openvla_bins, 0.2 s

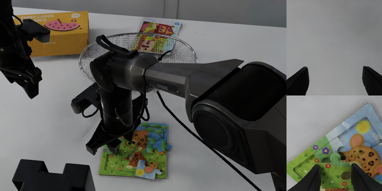R -50 103 697, 0 67 74, 63 -57 52, 39. L -273 -26 720, 0 68 73, 76 48 -44, 69. Camera 616, 0 -67 -74

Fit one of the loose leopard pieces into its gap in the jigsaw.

126 129 126 128 147 150 88 128 128 128 128 128 128 179
